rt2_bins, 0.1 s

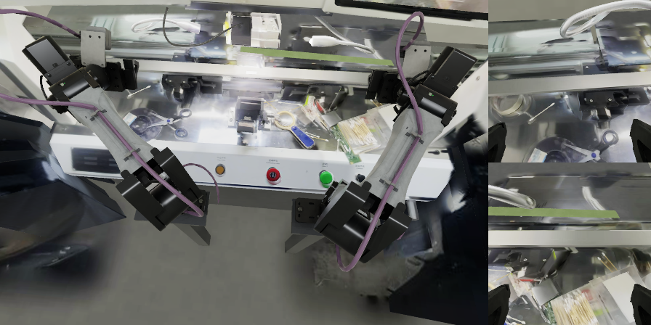R 284 -318 275, 81 1 -58, 1 -100 0, 85. L 262 354 291, 87 -3 -50, -3 -100 1, 90. Camera -204 0 826, 39 3 -92, 9 -100 0

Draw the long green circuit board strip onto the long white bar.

0 143 122 112 129 133 143 22 126 112 126 127 117 124 0
